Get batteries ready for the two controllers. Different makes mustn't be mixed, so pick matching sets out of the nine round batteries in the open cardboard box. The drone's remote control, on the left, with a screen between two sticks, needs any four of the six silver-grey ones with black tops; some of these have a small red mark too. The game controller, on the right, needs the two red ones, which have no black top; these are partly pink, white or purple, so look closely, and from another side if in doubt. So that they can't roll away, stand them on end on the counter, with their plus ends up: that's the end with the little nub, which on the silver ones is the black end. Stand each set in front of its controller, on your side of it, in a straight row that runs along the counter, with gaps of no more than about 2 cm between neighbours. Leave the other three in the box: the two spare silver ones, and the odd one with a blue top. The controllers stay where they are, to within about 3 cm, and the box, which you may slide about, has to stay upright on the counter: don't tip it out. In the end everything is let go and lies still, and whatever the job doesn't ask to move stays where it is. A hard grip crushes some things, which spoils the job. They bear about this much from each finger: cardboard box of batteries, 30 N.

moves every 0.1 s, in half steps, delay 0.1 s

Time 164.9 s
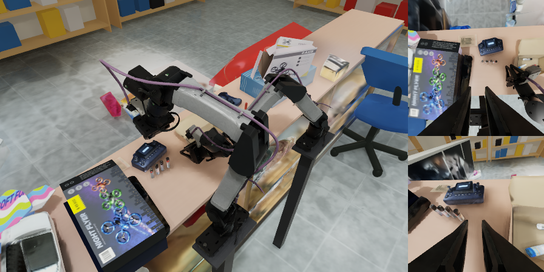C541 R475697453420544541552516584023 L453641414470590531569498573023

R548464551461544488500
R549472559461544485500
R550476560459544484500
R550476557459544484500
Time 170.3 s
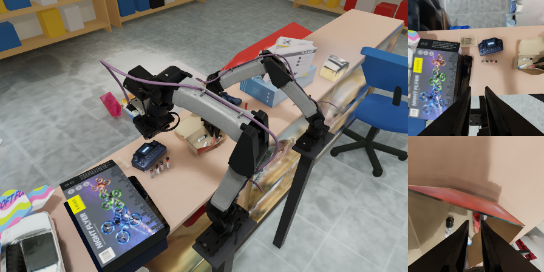C541 R505707485505598483589488456019 L453641414470590531569498573023

R496528496
R497528497
R497524500
R494520500
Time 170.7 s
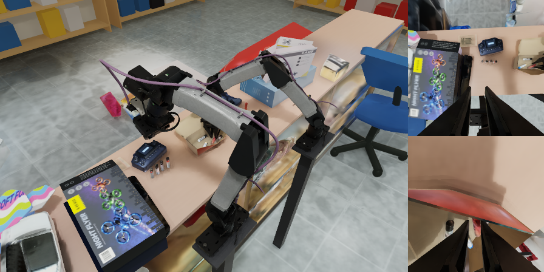C541 R505709485504598483589489456019 L453641414470590531569498573023

R496516499
R497512500
R496510499
R496510499
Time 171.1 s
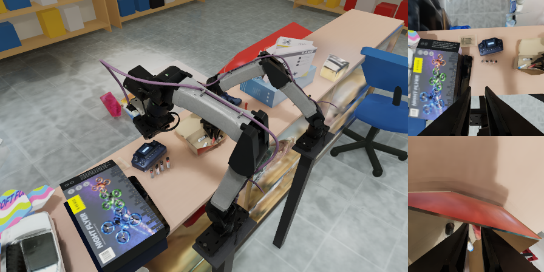C541 R505710485505598483589488456019 L453641414470590531569498573023

R496510499
R497510500
R497508500
R497508500
R497508500
R496506501
R496506501
R496506501501500501487
R496506501501500501487
R503504500500500500494
R503504500500500500494
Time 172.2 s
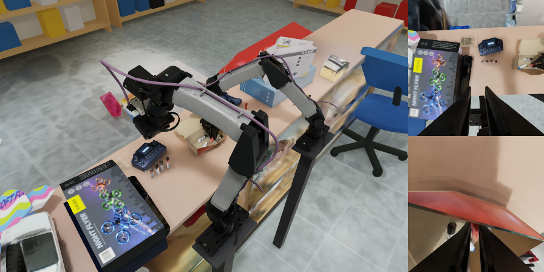C541 R504710485504599484589489456012 L453641414470590531569498573023

R503504500500500500494
R503492500
R501480501
R500462500
R499446501
